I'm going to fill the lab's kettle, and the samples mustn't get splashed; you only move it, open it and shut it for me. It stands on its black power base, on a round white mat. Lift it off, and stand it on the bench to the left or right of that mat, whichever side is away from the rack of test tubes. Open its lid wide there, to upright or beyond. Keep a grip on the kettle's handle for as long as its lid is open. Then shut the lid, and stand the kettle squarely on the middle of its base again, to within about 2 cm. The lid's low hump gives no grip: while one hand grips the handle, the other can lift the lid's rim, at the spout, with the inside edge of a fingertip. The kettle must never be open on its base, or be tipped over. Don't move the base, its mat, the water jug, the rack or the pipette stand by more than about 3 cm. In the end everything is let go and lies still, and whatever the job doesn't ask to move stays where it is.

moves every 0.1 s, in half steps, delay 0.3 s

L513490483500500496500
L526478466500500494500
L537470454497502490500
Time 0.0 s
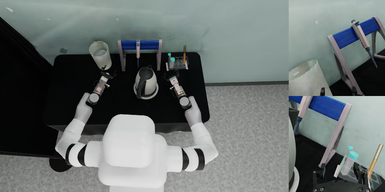C568 R546771407468509594588467533070e586746269 L440767410534507594587536466070e393745274

L539468450497502490500
L539468450499502490500
L541470450497502490500
L541470448497502490500
L539468450499502490500
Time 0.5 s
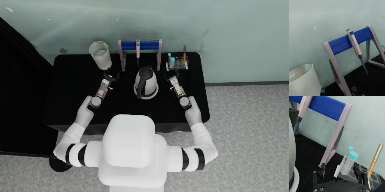C568 R546771407468509594588467533070e586746269 L447761401535506593589530465070e391745268

L539470450497502490500
L541468450497502488500
L539468450499502488500
L543470449497502490500
L547472447497502490500
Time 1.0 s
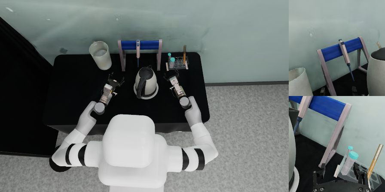C568 R546771407468509594588467533070e586746269 L458754388537505593590521463070e391745260

L547472449497502488500
L549480451497502490500
L553480453497502490500
L553482453497502488500
L552484459497502490500
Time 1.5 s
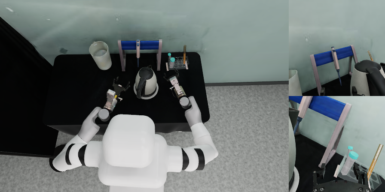C568 R546771407468509594588467533070e586746269 L468746376538503592592513462070e393746253

L548490463498502492500
L542492469500502492500
L535494476500502494500
L527494482498500494500
L521496485
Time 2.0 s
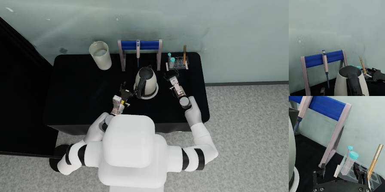C568 R546771407468509594588467533070e586746269 L480743366540501592592505460070e398749250

L517498487
L516498491500502498500
L514498491
L514498491
L514498491500500496500
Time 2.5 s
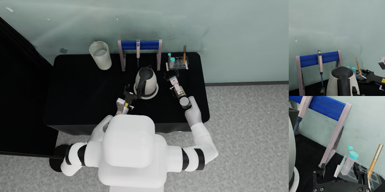C568 R546771407468509594588467533070e586746269 L486742362540501592592502460070e401751248

L512498493
L506500498
hold
hold
hold
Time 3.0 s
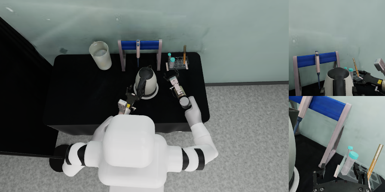C568 R546771407468509594588467533070e586746269 L489741360541500591591500459070e403752248

L509514516
L518524529
L520526535
L518522531
L513518523
L513514519
L509508512
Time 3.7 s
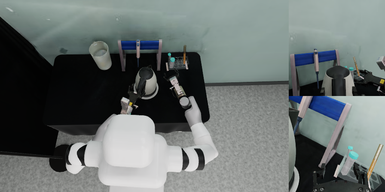C568 R546771407468509594588467533070e586746269 L492746365540500592592500460070e407754251

L507508510
L505508510
L507510510
L506508508
L506508508
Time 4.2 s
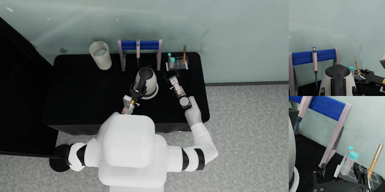C568 R546771407468509594588467533070e586746269 L494749369540500592592500460070e410755254

L505508510
L502506506500500500460
L500506502500500500460
L500504500500500500460
L500504500498500500461
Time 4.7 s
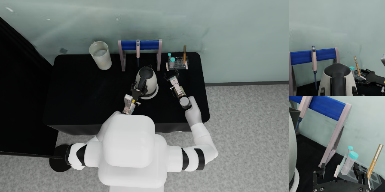C568 R546771407468509594588467533070e586746269 L495751371540499591592500460064e411756256

L500504500498500502467
L500504500498500502467
L500502500500500500467
hold
hold
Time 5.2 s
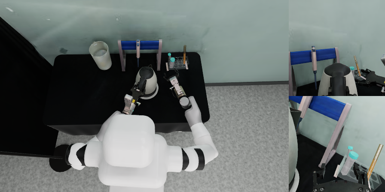C568 R546771407468509594588467533070e586746269 L495751371540499591591500460034e411756256

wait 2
L500500500
L500496500
L500492500
L500488500
L500484500
L500480500
L500472500
L500464500
L498452502
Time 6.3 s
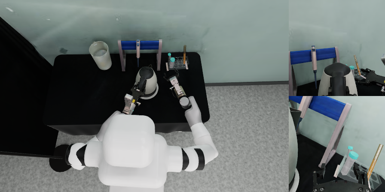C568 R546771407468509594588467533070e586746269 L496751371540501592592500460034e411756256

L494438502506500498490
R481492489494496504500 L474432504506502496490
R465482480490492509500 L456432505508504496490
R450470471489488511500 L440452504508504498490
R444470467487486513500 L434470502506506498490
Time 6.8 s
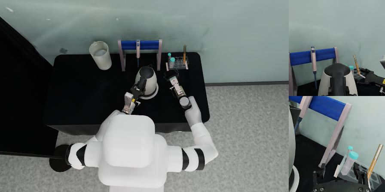C568 R545771406468510594588468533070e587746269 L495746370541504591591500459034e410755256

R448470469489488513500 L440476500506506498490
R452472471489490511500 L436476502506504498490
R450472469487488511500 L430476500506506498490
R446468467487486513500 L424478500506508498490
R448468469489488513500 L424478500508508500490
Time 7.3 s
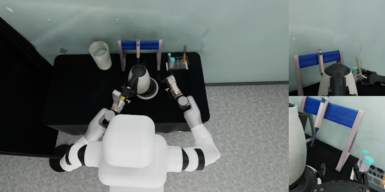C568 R533766399458517589587481545070e589745266 L481743371546503589589499454034e398750253

R448470469489488511500 L424480500508506500490
R448470469487488511500 L422486503506506500490
R448468469487488513500 L426486502504508500490
R446466469489488513500 L424486502504508500490
R446466469489488513500 L424486502506506500490
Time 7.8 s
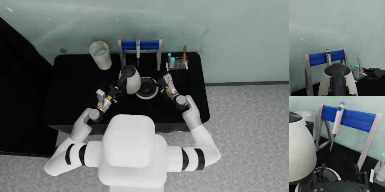C568 R520760391446523581583497556070e589745266 L463743371552502585585499448034e385739248

R444466469487486513500 L438510504506504500490
R440464467487486515500 L452532503506504500490
R448466473489488513500 L464536500
R450468473489488511500 L482526501
R454470475489490511500 L498516502
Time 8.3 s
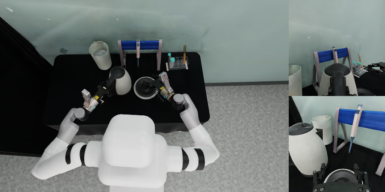C568 R506753383435526571576513564070e588746267 L446747371558502582582499442034e377730245

R459472478491492511500 L504506502
R467480482494492508500 L504502504
R479486489496494504500 L504500502
R481490489496496504500 L504500502
R481488489496496504500 L504500500
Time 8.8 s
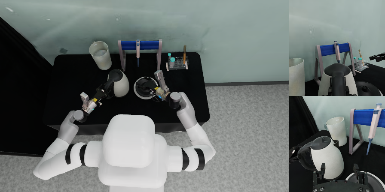C568 R495746376426527562568527568070e584748270 L442755371558501582582499442034e379732245

R481490489496496504500 L502500500
R486490493 L502500500
R485492491496498502500 L502502500
R485492491496496504500 L502504500
R486490493498496504500 L502506500
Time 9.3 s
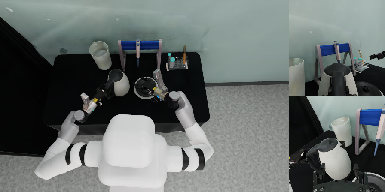C568 R491744374424526559565531570070e582748271 L442756371558500582582500442034e379733245

R492494496 L502506500
R494498496 L502506498
L502506498
L502506498
L502506498
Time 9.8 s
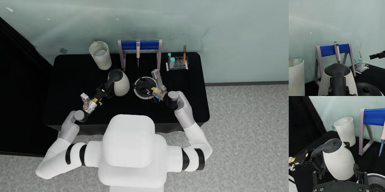C568 R488743373422526557563534570070e580749272 L442756371558498582582500442034e380734246

L502506498
L502506498
L502506498
L502506498
R477504517 L502506498
R452506535 L502506498
R462506530 L502506498
R460504530 L502506498
R452510541 L502506498
R442508543 L502506498
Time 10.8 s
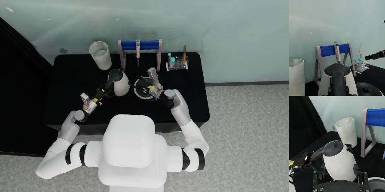C568 R482743376422526557562535570070e576750276 L442756371558498582582500442034e380734246

R444508543 L502506498
R443508545 L502506498
R444508543 L502506498
R452506537 L502506498
R460506532 L502506498
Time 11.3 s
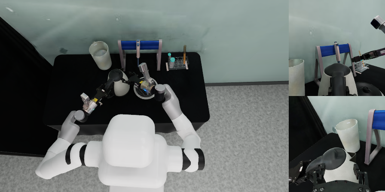C568 R469745385422526557562535570070e566750286 L442756371558498582582500442034e380734246

R473506514 L502506498
R480508497 L502506498
R483504487 L502506498
R483500483 L502506498
R487496489 L502506498
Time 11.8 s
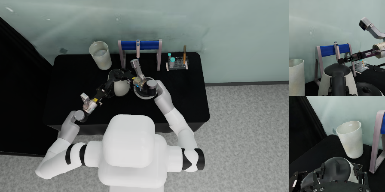C568 R459747392422526557562535570070e557749293 L442756371558498582582500442034e380734246

R489494491e506496506 L502506498
R491492490e509494510 L504506498
R491490490 L504506498
R489490491 L502506498
R489492491 L502506498
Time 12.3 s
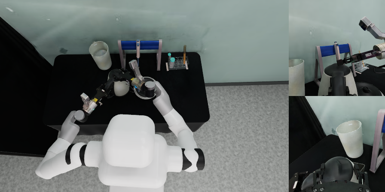C568 R458747391423526558564534569071e557749292 L442756371558498582582500442034e380734246

R491492490 L504506498
R492490492 L502506498
R496502494 L502506498
R498514496 L504506498
R498520498 L504506498
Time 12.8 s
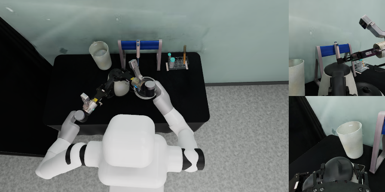C568 R458746391423526558564534569071e558748293 L442756371558498582582500442034e380734246

R498524496e510496503 L504506498
R498514496e510496503 L504506498
R496512494 L504506498
R494506492 L504506498
R489500489 L504506498
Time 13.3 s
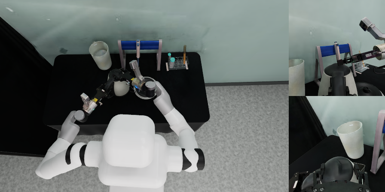C568 R458747391422525558563534570071e559748293 L442756371558498582582500442034e380734246

R491496488 L504506498
R491492490 L504506498
R491492490 L504506498
R492492492 L504506498
R492492492 L504506498
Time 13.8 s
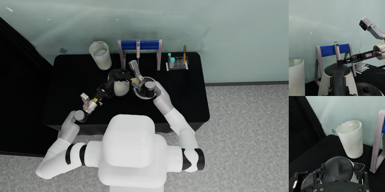C568 R458747391423526558564533569071e559748294 L442756371558498582582500442034e380734246

R491490490 L504506498
R491490490 L504506498
R492490492 L504506498
R490492493 L504506498
R490490493 L504506498
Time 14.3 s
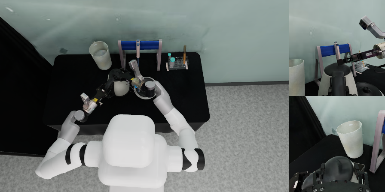C568 R458746391423526558564533569071e559748294 L442756371558498582582500442034e380734246

R489490491e506494508 L504506498
R491488490e506494508 L504506498
R491490490 L504506498
R491492490 L504506498
R491494490 L504506498
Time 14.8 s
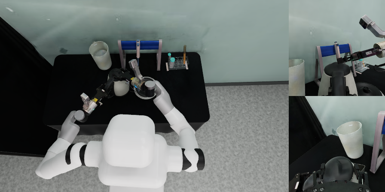C568 R458745391423526558564534569071e559747294 L442756371558498582582500442034e380734246

R491494490 L504506498
R491492490 L504506498
R491492490 L504506498
R491492490 L504506498
R491492490 L504506498
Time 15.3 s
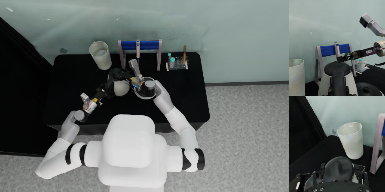C568 R458744391423526558564533569071e560747295 L442756371558498582582500442034e380734246

R490492493 L504506498
R490494493 L504506498
R491492490 L504506496
R491492490 L504506496
R491492490 L504506496
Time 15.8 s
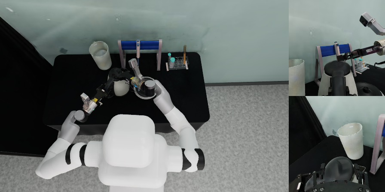C568 R458743391423526558564533569071e560747295 L442756371558498582582500442034e380734246

R491492490 L504506498
R489490491 L504504498
R489488491 L504506498
R489486491 L504506498
R489482489e504494508 L504506498
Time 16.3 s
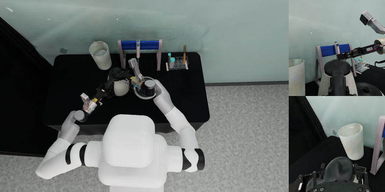C568 R457742390423526558564533569071e559747295 L442756371558498582582500442034e380734246

R489480489e502494508 L504506496
R489482489 L504506496
R491490490 L504506498
R494494492 L504504498
R494498494 L504504496
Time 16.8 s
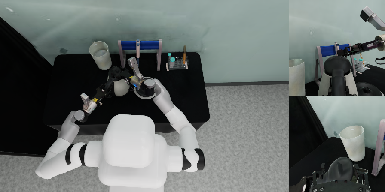C568 R457738389423526558563534570071e560746296 L442756371558498582582500442034e380734246

R494500494 L504506496
R494500494 L504506498
R496500494 L504506498
R496500494 L504506498
R496500494 L504506498
R493496490504496498500 L504506498
R491490488508494494500 L504506496
R489488483515492487500 L504504496
R487488479521490485500 L504506498
R485488477527490480500 L504506498
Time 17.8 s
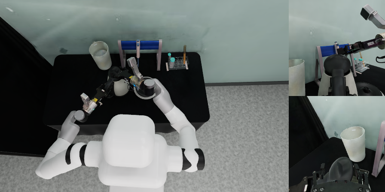C568 R456737389422526558563532571071e560745297 L442756371558498582582500442034e380734246

R482488473531488478500 L504504498
R484488473531488478500 L504506496
R489488479533490476500 L504506496
R489490479533490476500 L504504498
R489490477533488478500 L504504498
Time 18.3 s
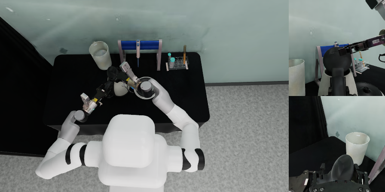C568 R452734383422526557560505580070e564742301 L442756371558498582582500442034e380734246

R489492477531490478500 L504506496
R489494479531490476500 L504506496
R487496477533490476500 L504504498
R489498479533490478500 L504504498
R489502477533488478500 L504506496
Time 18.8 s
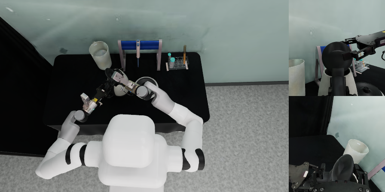C568 R449731377422526556549471582070e569736305 L442756371558498582582500442034e380734246

R491504479531490478500 L504506496
R493502488519494487500 L504504498
R495502490515496489500 L504504498
R496502492519496487500 L504506496
R495504488519494487500 L504506496
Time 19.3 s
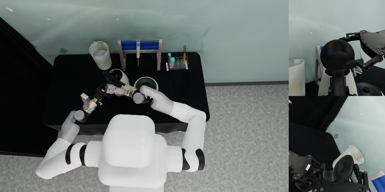C568 R446732371421526556534442574070e572730310 L442756371558498582582500442034e380734246

R498502494512496491500 L504504498
R498502496512496491500 L504504498
R498502494515496489500 L504506496
R498502494512496491500 L504506496
R500502496510498493500 L504504498
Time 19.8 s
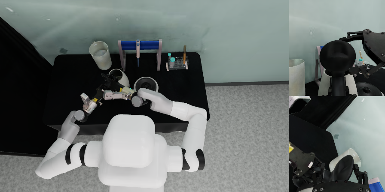C568 R444732369421526556525430567070e572727312 L442756371558498582582500442034e380734246

R500502500510498495500 L504504498
R502500500506498498500 L504506496
R502498504 L504506496
R502498504 L504504498
R502498504 L504506498
